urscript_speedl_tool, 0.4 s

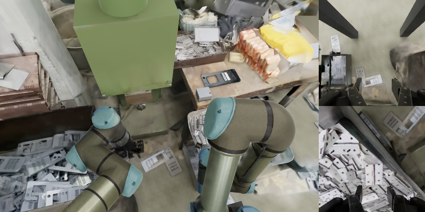R 270 1049 377, 24 87 43, -89 1 46, 46. L -115 833 263, 16 98 -8, -96 14 -24, 55. Camera 1358, 0 85 53, 100 0 0

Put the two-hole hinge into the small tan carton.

speedl(in_tool([0.032, -0.001, 0.057, -0.01, 0.00, 0.01]), a=5) # right
rq_move(123) # right
speedl(in_tool([0.000, 0.000, 0.000, 0.00, 0.00, 0.00]), a=5) # left
rq_move(96) # left
